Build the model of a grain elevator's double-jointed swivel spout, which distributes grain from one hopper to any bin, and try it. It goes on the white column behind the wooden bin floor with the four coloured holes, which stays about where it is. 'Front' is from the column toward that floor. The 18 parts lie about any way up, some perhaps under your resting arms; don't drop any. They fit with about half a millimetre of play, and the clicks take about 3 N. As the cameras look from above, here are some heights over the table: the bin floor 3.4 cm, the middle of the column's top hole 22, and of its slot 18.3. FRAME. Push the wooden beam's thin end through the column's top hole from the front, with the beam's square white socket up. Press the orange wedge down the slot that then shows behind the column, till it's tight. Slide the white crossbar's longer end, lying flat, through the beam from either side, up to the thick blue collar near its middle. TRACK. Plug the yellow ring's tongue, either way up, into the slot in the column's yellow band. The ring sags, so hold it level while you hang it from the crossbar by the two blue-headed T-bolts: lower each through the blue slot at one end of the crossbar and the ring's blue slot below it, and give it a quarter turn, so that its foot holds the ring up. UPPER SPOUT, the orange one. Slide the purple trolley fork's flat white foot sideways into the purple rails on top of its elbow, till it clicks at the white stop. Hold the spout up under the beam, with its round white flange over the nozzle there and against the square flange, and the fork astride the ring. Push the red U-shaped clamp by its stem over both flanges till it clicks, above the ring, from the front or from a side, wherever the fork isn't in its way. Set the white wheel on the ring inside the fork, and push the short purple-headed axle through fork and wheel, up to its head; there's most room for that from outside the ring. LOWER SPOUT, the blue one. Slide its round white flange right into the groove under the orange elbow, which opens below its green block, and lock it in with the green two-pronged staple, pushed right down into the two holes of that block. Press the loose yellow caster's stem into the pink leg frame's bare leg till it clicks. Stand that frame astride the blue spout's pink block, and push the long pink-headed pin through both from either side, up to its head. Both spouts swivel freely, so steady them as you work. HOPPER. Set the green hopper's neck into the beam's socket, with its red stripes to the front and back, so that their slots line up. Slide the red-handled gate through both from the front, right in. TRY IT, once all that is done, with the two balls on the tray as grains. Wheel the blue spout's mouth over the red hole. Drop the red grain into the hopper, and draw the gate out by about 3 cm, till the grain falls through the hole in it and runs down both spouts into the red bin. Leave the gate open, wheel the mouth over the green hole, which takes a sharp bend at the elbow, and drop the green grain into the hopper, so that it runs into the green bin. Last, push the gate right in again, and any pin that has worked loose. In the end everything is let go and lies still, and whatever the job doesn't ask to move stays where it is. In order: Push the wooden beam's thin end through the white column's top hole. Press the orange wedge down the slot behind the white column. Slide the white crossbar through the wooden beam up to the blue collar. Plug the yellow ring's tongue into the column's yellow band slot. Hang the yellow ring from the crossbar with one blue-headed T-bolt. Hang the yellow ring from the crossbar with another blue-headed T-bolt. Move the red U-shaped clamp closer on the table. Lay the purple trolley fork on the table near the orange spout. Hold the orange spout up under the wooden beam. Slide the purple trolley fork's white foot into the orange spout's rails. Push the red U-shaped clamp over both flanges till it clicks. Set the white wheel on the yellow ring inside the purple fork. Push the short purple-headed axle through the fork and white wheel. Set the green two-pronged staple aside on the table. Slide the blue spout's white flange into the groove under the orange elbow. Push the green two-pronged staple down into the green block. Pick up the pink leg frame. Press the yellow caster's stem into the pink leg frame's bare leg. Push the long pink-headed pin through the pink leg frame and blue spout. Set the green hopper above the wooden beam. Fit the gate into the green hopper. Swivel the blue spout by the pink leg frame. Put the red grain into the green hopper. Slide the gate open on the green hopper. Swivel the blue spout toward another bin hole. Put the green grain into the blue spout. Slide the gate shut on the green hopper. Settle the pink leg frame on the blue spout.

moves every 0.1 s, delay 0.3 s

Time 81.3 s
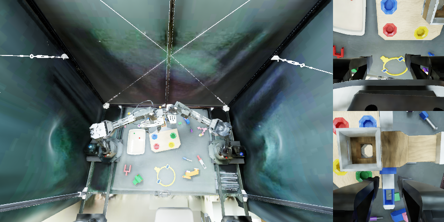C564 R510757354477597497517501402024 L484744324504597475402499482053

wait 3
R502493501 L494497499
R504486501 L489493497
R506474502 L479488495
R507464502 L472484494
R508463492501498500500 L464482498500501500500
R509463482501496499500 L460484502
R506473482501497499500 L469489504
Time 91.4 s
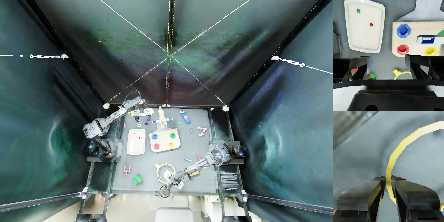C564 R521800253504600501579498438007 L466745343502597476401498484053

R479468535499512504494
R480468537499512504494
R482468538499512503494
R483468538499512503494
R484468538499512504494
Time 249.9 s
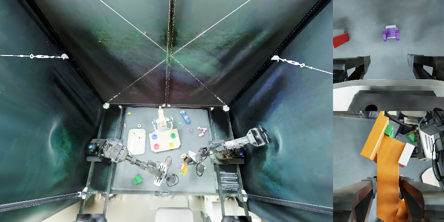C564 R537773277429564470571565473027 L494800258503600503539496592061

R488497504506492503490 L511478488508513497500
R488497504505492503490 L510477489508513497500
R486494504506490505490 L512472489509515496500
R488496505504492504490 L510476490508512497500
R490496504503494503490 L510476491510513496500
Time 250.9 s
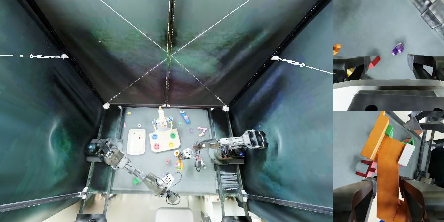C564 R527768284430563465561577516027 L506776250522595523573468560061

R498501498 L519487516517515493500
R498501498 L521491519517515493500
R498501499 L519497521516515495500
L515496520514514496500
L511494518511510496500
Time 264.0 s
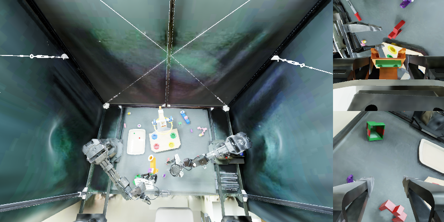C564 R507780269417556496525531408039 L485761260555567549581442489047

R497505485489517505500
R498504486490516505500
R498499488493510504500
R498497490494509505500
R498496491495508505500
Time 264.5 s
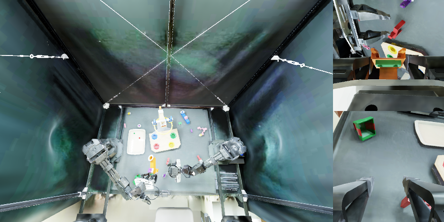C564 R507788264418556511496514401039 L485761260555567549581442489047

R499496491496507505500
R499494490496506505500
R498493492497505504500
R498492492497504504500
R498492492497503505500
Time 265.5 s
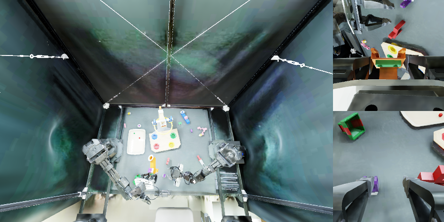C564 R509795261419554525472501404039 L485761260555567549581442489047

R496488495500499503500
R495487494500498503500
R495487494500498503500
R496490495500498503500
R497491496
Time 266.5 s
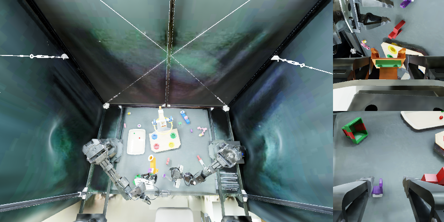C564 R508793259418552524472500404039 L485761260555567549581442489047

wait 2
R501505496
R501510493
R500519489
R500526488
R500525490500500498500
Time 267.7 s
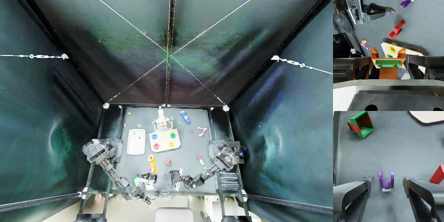C564 R508799254417551523472498404039 L485761260555567549581442489047

R494512506
R494511507
R493511506
R493510506501500499500
R495508506
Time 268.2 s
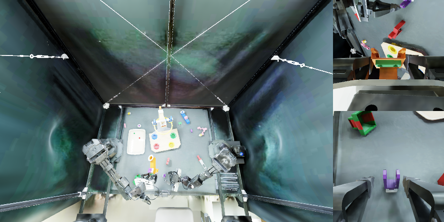C564 R505802253417551522473498404039 L485761260555567549581442489047

R497508506
R498507505
R499507505
R499507505
R499507505
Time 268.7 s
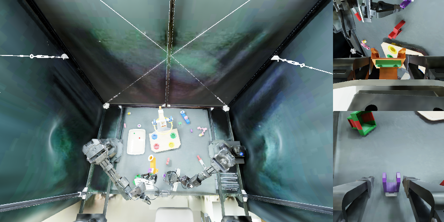C564 R504803253417551522474499403039 L485761260555567549581442489047

R499505504
R500503503
hold
hold
hold
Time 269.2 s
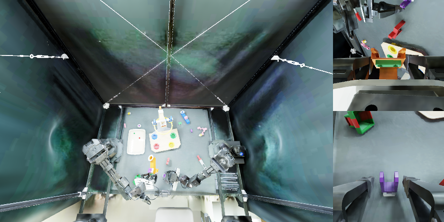C564 R503805254418552523473499404039 L485761260555567549581442489047

R500500500500500500460
R500501501500500500460
R501501500500500500475
R501501500500500500477
R501501500500500500478
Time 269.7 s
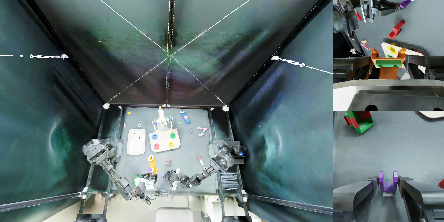C564 R503805254418552523473499404024 L485761260555567549581442489047

R501501500501500500478
hold
hold
hold
hold
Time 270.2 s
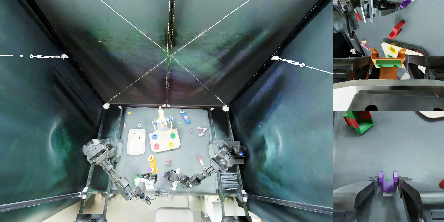C564 R503805254417552523473499404023 L485761260555567549581442489047

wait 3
R500493500
R500487500
R505477497 L507500499500502499490
R509467494 L515500499499504498490
R521469487497500501490 L523500498499507497490
R532479484497500500490 L530500500499508496490
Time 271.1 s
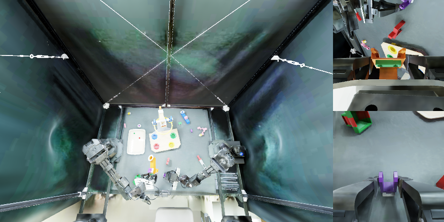C564 R504804255418552524472501404023 L485761260556567549581442488047

R532487485 L528501501499507496490
R534490487498499500490 L530502501499508496490
R537492491 L533502499500510495490
R541493490 L536503499500511495490
R543494492498499500490 L537504500501512495490
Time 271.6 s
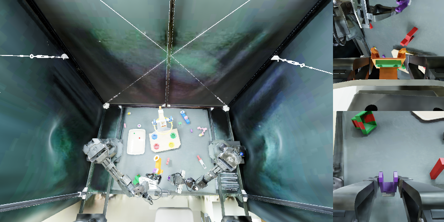C564 R514796250419554523472499404023 L494760259564565540576437482047

R543494495 L538503500501513495490
R542495498 L537504499501514495490
R542496501 L535504500502514495490
R542496503 L533503500502514495490
R542496505 L531504500503514496490
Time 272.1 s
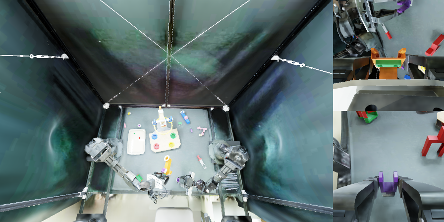C564 R531795247419554522472498404023 L509758258576559526565430469047

R542496509 L529505500503514496490
R541496512501499501490 L527505500503514496490
R540496514 L526504500502514496490
R536497515 L526504500503516496490
R532498516502500501490 L527504500504519495490
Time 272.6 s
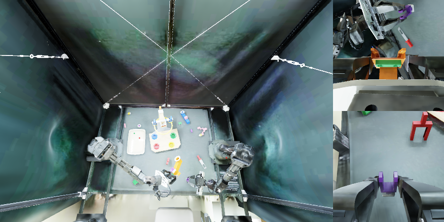C564 R549794248419554522473498404023 L522756257585551509549426455047

R519499512 L525504501504520495490
R509500507 L522505502504521495490
R502500505 L517508502505521495490
R501500504 L513509501504521495490
R500500503 L508510501505522496490
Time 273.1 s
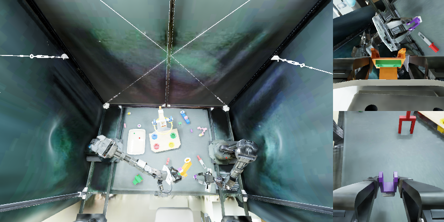C564 R562792252418553522473500404023 L533754257590542487527425440047

R500500503 L505511503505522496490
R500500502 L500512505504521497490
L497513506503521498490
L494514506503519498490
L493513507502515499490
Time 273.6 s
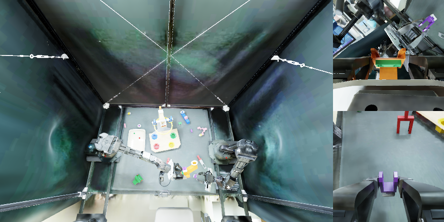C564 R563793253418553523473500404023 L538753257585536460497429429047

L494512506501512500490
L495511504500510501490
L496510504500508501490
L497508505500506500490
L497507506499505500490
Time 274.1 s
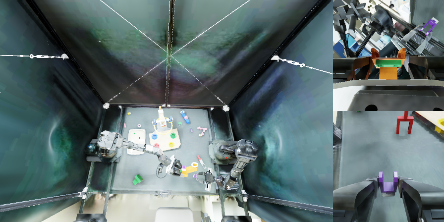C564 R563792253418552523473500404023 L535756259574535442475434429047

L498507506499504501490
L500508505499502502490
L502507504
L502507503
L503505503497499502490
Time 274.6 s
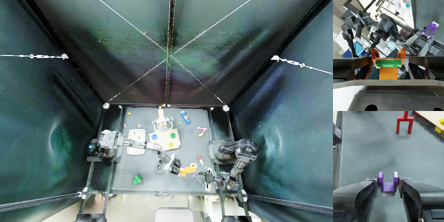C564 R563792253418552523473500404023 L533757260567535435467436431047

L503505503497499502490
L503504503
L502500502
hold
hold
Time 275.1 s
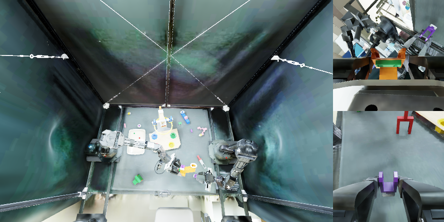C564 R563792253418552523473500404023 L533758261567535435468435432047

hold
hold
R499500502500499498490 L497498496
R499499502500498495490 L494495492
R497500503499496492490 L488491486
R494501504498495490490 L482486480501500500490
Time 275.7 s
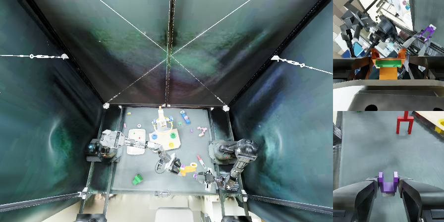C564 R563792253418553523473500404023 L533758261567535435468434432047

R487505499496493488490 L474477472
R481510492493491487490 L469474468
R475511488490489488490 L467474470
R472510485489488490490 L465474471
R478506487491490493490 L472480479
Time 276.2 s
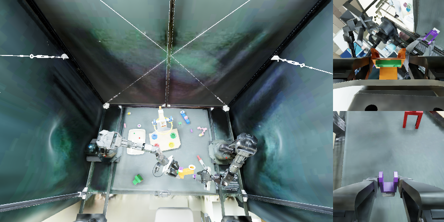C564 R560792253424564514482500402023 L528756256568536436471433431047

R477502486489489494490 L476484483
R472499483487486494490 L479486486
R467494486486484495490 L485488491
R467490489485483496490 L490492493
R471486494485482498490 L493496496
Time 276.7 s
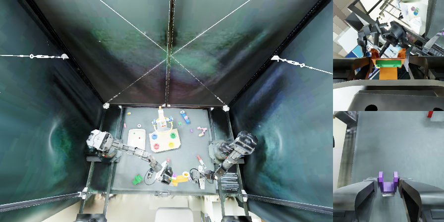C564 R551797249434575492497487401023 L518749246567536436470433432047

R473482497484482499490 L495496498
R478477503485481501490 L495495497
R481474507485482502490 L495496497
R486471513485482504490 L496497498
R489467517485482506490 L497498498
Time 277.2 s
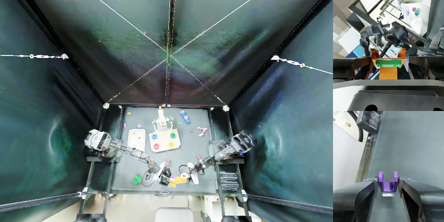C564 R539793249447573458522464409023 L515747245568536436470434431047

R495465521485482507490
R500463524485482507490
R500471516489488506490
R503473517489489507490
R508470519488486508490
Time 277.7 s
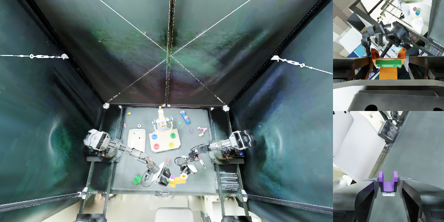C564 R538783258459559431547449428023 L514746244567536435469434431047

R504475516490490506490
R504476518489491507490
R507474517487489510490
R507470521484488512490
R505470523483489514490
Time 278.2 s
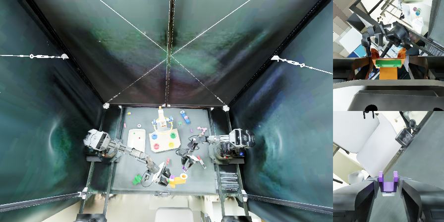C564 R542774266467546417562444444023 L514746244567536435469434431047

R502471519483491515490
R500473517483493516490
R495476514483495517490
R491478513483497518490
R487480514483500519490
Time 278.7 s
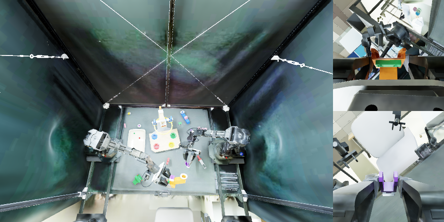C564 R545766274475524406578447466023 L514746244567536435469434431047

R486482515483501520490
R486482517484503520490
R486482516485504519490
R489485513489504513490
R491486506493503508490
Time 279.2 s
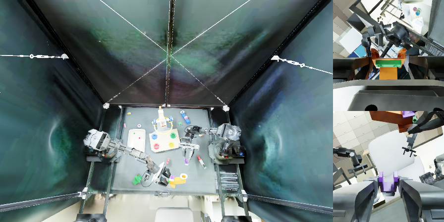C564 R542760279476493403592466480023 L514746244567536435469434431047

R492487501496502505490
R492487499497502504490
R494488497497501504490
R494487497498501504490
R495487497498501503490
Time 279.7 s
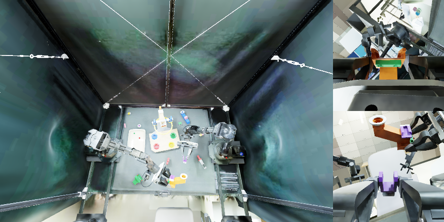C564 R539757281474483405594473479023 L514746244567536435469434431047

R495486497498501504490
R495487498498501504490
R496489499499500503490
R497490500499500503490
R497491501499500503490
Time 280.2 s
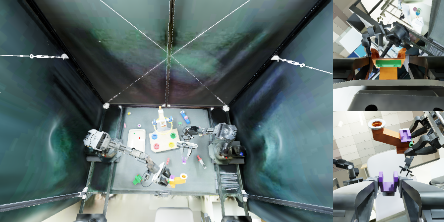C564 R538755279473481406594473479023 L514746244567536435469434431047

R498492501499501503490
R498492501499501503490
R498493501498500503490
R499496500
R500498499
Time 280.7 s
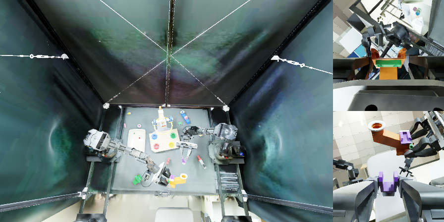C564 R537754279473481406594474478023 L514746244567536435469434431047

hold
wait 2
R496498497
R492496494
R490495491
R489493490
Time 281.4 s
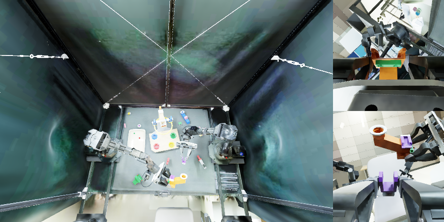C564 R537752279474479406595476479023 L514746244567536435469434431047

R489493490
R489493490
R490492490
R489492490501499500490
R489491491
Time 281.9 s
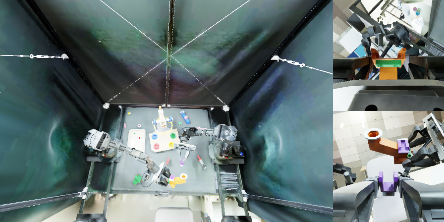C564 R532750275474479406595476479023 L514746244567536435469434431047

R489492491
R489492491
R489492490
R489492490
R489492490
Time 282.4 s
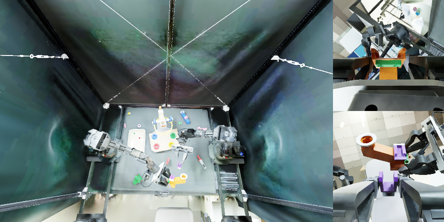C564 R528747271475479405595477480023 L514746244567536435469434431047

R489491491
R488492491
R489492491
R490494492
R492496494
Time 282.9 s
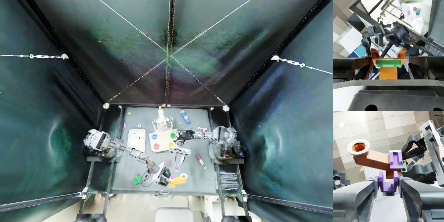C564 R523743267475480405595477480023 L514746244567536435469434431047

R494498497
R494498498
R495498497
R494497496
R494497495500499499490
